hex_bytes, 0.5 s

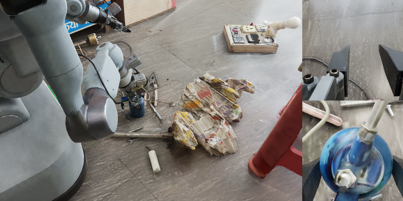R -66 955 905, 28 95 13, 42 0 -91, 66. L -112 796 1221, 65 64 41, 54 0 -84, 31. Camera 1008, 0 72 70, 100 1 0

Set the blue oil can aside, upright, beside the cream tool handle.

8698306848027F4819C13800800800800800800B43
